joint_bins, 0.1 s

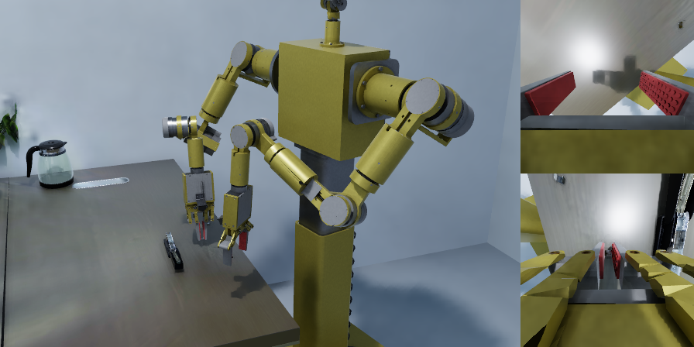R joints -67 74 -146 109 -148 99 -10, 332 -204 40, 4 15 -99, 95 -30 -1, 11. L joints -120 -104 155 -94 -23 114 -17, 380 80 99, 4 -6 -100, -85 -53 0, 83. Torso joints 238. Base. Camera 1126 1328 872, -52 -78 -34, -83 55 0

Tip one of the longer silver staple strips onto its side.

117 116 137 137 133 111 118 14 128 128 128 128 128 128 128 255 128 128 128 128
